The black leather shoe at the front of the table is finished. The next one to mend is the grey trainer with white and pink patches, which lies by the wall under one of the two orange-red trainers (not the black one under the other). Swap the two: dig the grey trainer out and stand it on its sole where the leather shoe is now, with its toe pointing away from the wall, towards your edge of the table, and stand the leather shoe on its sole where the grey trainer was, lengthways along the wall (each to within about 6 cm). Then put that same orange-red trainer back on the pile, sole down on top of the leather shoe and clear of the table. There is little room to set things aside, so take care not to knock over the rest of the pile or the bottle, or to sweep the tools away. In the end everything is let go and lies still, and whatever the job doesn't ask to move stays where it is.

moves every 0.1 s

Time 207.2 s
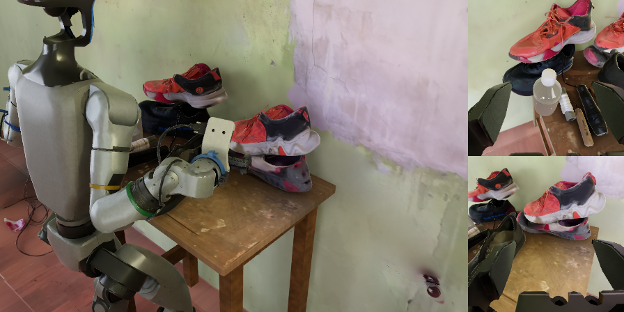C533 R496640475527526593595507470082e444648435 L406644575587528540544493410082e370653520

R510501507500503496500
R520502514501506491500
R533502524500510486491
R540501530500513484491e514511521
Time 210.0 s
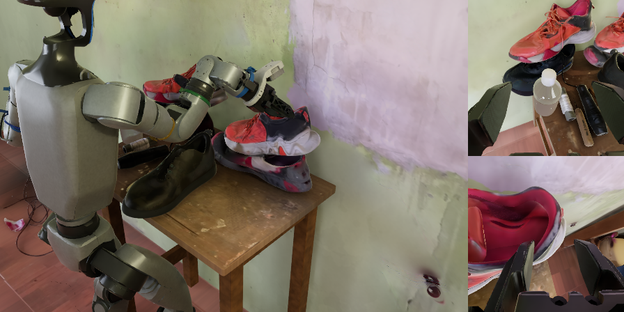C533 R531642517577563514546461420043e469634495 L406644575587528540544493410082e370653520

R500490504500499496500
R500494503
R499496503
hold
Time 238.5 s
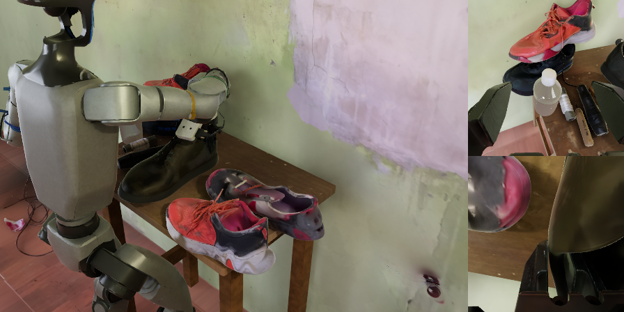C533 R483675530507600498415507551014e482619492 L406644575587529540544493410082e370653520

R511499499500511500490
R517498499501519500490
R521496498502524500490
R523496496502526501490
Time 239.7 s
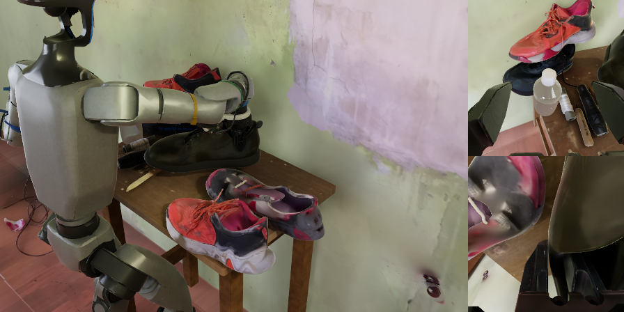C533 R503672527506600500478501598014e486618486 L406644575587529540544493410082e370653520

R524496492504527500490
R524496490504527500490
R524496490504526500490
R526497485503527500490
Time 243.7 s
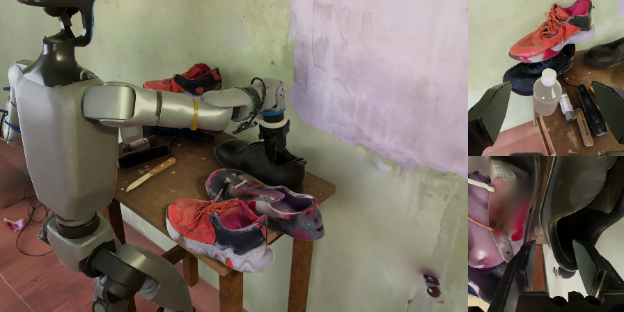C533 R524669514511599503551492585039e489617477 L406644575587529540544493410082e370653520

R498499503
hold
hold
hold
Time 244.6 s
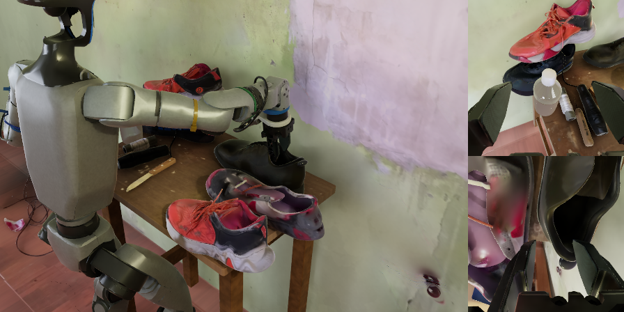C533 R527666512511599508561487578039e490616475 L406644575587529540544493410082e370653520

R522480485512527501500
R522483480513531502500
R520486478513531502500
R518491475513532502500
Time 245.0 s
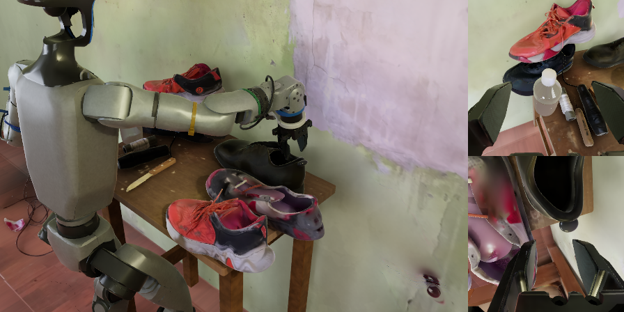C533 R534661504514598517585480549039e491615468 L406644575587529540544493410082e370653520

R516493475512532502500
R514496473511532503500
R513497471511532503500
R512500468510533503500
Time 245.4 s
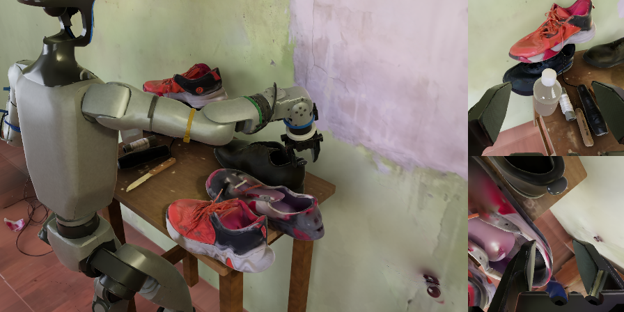C533 R539661494518596522597480510039e491615461 L406644575587529540544493410082e370653520

R511501467508533503500
R508503465507533503500
R506505462505534503500
R502508459503534503500
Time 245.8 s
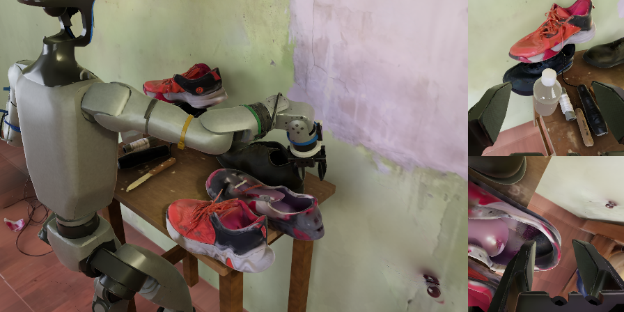C533 R541664481522595520594485469039e490617455 L406644575587529540544493410082e370653520

R499510459502534503500
R497510464500528502500
R497508473500521501500
R500503485500511500500
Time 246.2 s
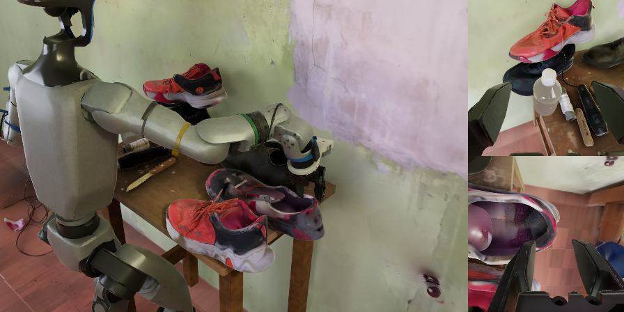C533 R539667470525596514580488442039e488619451 L406644575587529540544493410082e370653520

R501500493500505500500
R501500497
R501500497
R500500497
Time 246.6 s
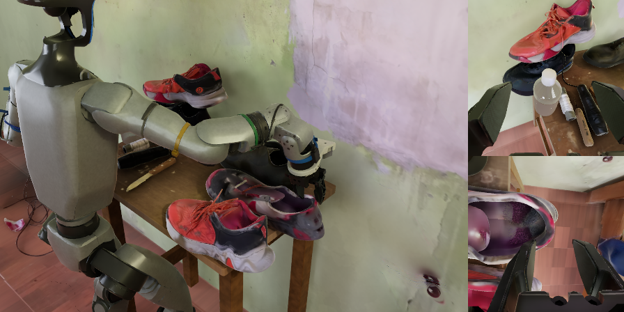C533 R539667470525596514579489439039e488619451 L406644575587529540544493410082e370653520

R500501497
hold
hold
hold
R503509501
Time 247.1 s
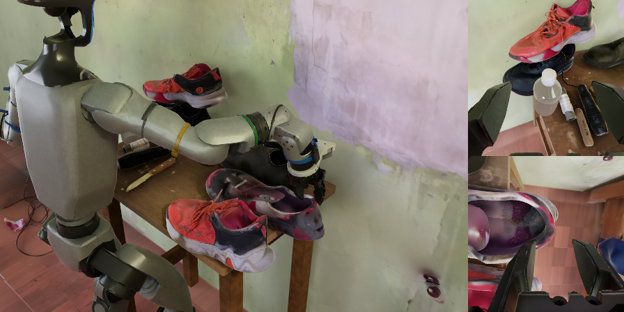C533 R539668469525596514579489440039e488619452 L406644575587529540544493410082e370653520

R506519503
R508526505
R509527503
R507524500
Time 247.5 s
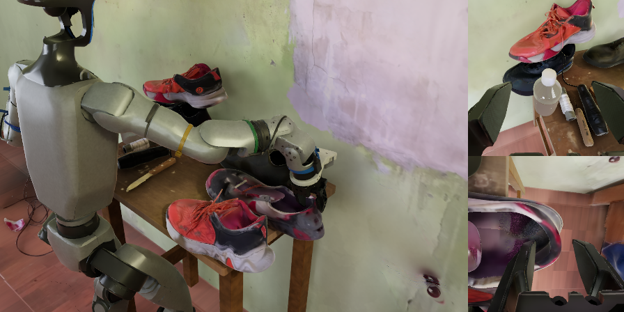C533 R541676472525596515579489439039e489622457 L406644575587529540544493410082e370653520

R506520498
R504512497497499499460
R502506497498499499460
R501502497498499499474
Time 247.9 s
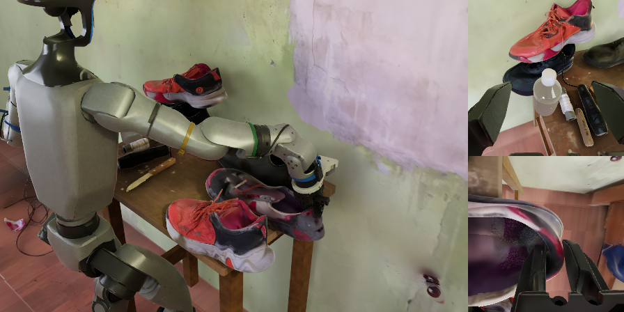C533 R543680472525596514579488440017e489623461 L406644575587529540544493410082e370653520

R500501498498499500483
R500500498499500500483
R500500498499500501483
hold
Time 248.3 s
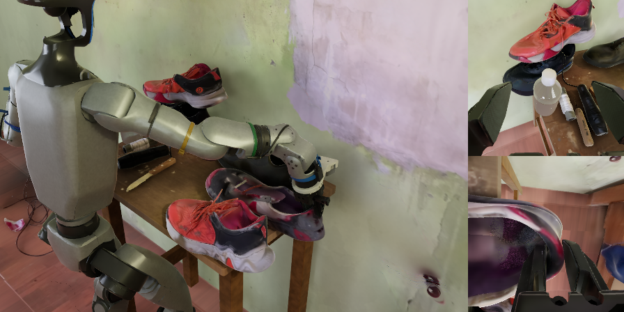C533 R543680472526596513579487439017e489623461 L406644575587529540544493410082e370653520

R500500497
hold
hold
R499491500
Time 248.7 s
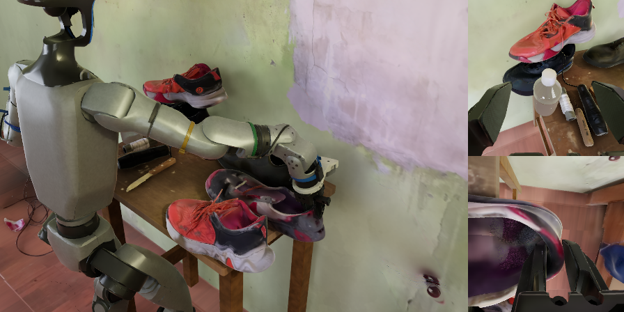C533 R543680471526596512579487440017e489623461 L406644575587529540544493410082e370653520

R498483499
R498475501
R499472507503499500490
R498481508503499500490
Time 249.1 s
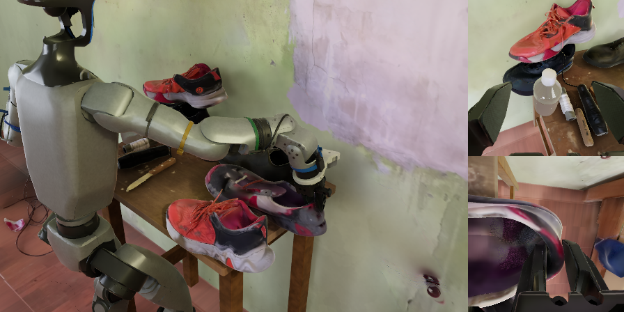C533 R543673469526596510578485440017e489621457 L406644575587529540544493410082e370653520

R499491506
R499496507503499500490
R500497506503500500490
R501497506503499500490
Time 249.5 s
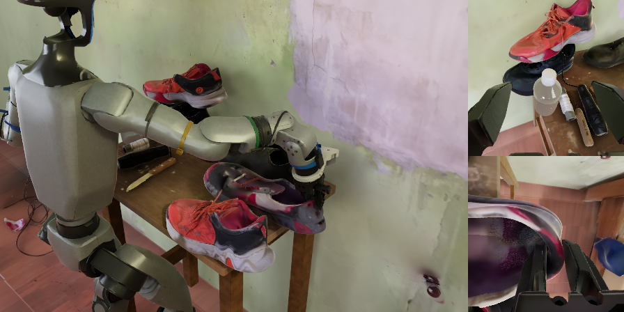C533 R542672470526596509579485440017e489620457 L406644575587529540544493410082e370653520

R501497505503500500490
R501497504503500500490
R500498503
R500498503
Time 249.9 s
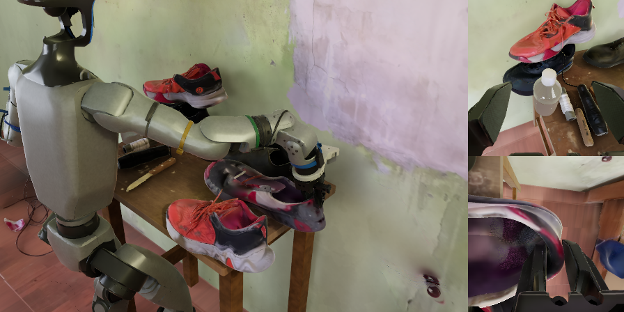C533 R542671471526596512579486440017e489620457 L406644575587529540544493410082e370653520

hold
hold
hold
R494495512501496503490
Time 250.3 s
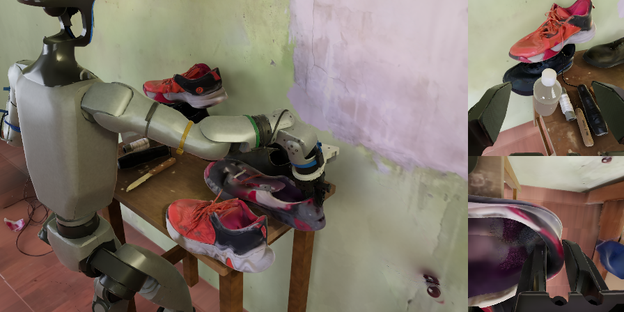C533 R542671471525596512579487440017e489620457 L406644575587529540544493410082e370653520

R487490524503492505490
R474486536502486509490
R465486539501482510490
R458487540500479511490
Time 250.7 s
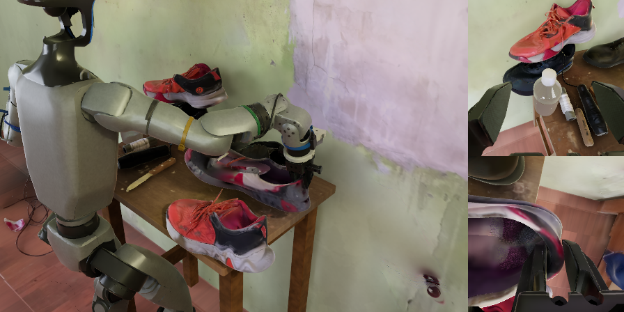C533 R534666483514597519588496454017e490618457 L406644575587529540544493410082e370653520

R456489538500477511490
R457491537500476509490
R458492536500476507490
R461492536501475504490
